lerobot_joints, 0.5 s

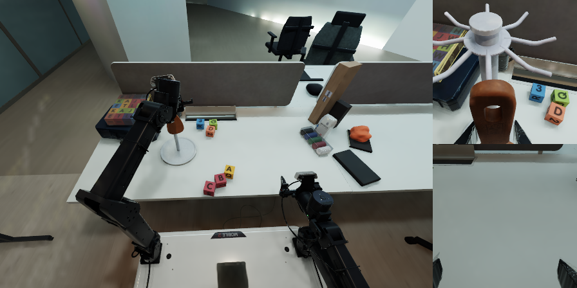R joints 6 7 8 -14 4 0, 238 -287 135, 97 4 -24, 4 -100 0, 85. L joints -22 90 111 -47 -30 -16, 444 225 386, 88 17 -44, 21 -98 3, 25. Camera -123 72 783, 66 -4 -75, -4 -100 2
{"right_j1.pos": 6.2, "right_j2.pos": 6.7, "right_j3.pos": 8.1, "right_j4.pos": -13.6, "right_j5.pos": 3.8, "right_j6.pos": 0.4, "right_grip.pos": 96, "left_j1.pos": -21.8, "left_j2.pos": 90.4, "left_j3.pos": 110.7, "left_j4.pos": -47.1, "left_j5.pos": -29.6, "left_j6.pos": -16.3, "left_grip.pos": 28}

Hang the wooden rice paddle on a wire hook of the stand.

{"right_j1.pos": 6.2, "right_j2.pos": 6.7, "right_j3.pos": 8.1, "right_j4.pos": -13.6, "right_j5.pos": 3.8, "right_j6.pos": 0.4, "right_grip.pos": 97, "left_j1.pos": -20.0, "left_j2.pos": 92.5, "left_j3.pos": 112.2, "left_j4.pos": -45.5, "left_j5.pos": -27.9, "left_j6.pos": -15.2, "left_grip.pos": 0}
